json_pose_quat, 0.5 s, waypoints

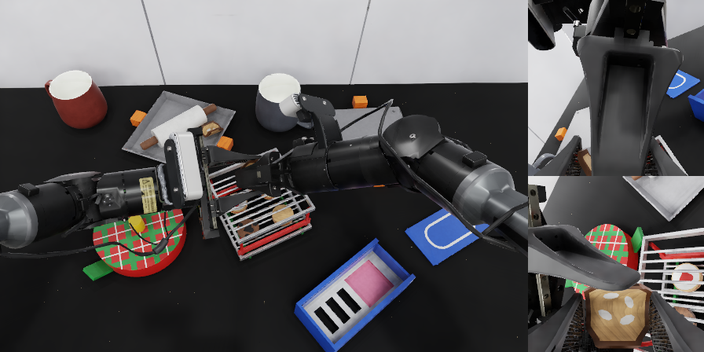R 326 -22 165, 24 79 -56, 48 -60 -64, 40. L 323 -20 171, 29 -94 -17, -86 -18 -47, 41. Camera 16 -37 628, 56 0 -83, 1 -100 0
{"right": {"position": [0.326, -0.022, 0.165], "rotation": [0.413, -0.866, -0.174, -0.222], "gripper": 0.040}, "left": {"position": [0.323, -0.020, 0.171], "rotation": [0.241, 0.484, -0.594, 0.596], "gripper": 0.041}}

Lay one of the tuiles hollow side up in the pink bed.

{"right": {"position": [0.324, -0.023, 0.164], "rotation": [0.412, -0.867, -0.170, -0.221], "gripper": 0.039}, "left": {"position": [0.321, -0.013, 0.171], "gripper": 0.058}}
